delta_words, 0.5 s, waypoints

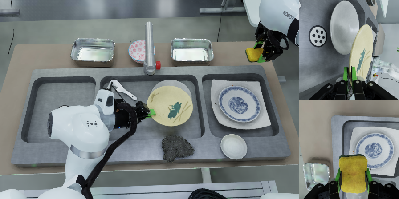R 391 645 533, 0 100 0, 11 0 -99, 44. L 17 766 358, 79 51 34, 46 -86 23, 5. Camera 878, 1 88 48, 100 -2 0

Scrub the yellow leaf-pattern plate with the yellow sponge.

R close 40 L right 76 near 22 tipnear 1 cw 1 tipleft 2 close 5
